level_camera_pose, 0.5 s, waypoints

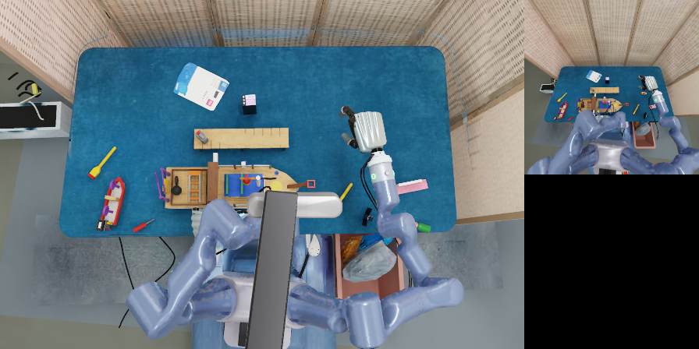R 229 1092 321, -63 74 23, -18 -43 89, 45, tips -35 78 133, -33 143 133, -28 83 92, -42 84 79, -72 98 93. L -146 1229 101, 11 86 50, -99 13 -1, 39, tips 18 78 125, 15 138 127, 15 85 84, 29 85 71, 58 99 87. Camera 1422, 0 99 17, 100 0 0
R557773330437574523482457589045t500500500i500500500m500500500r500500500l500500500 L463807275511586550401513499039t500500500i500500500m500500500r500500500l500500500

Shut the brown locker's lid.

R557773330437574523482457589050t500501500i500499500 L464812278511586550401513499045t500501500i500499500
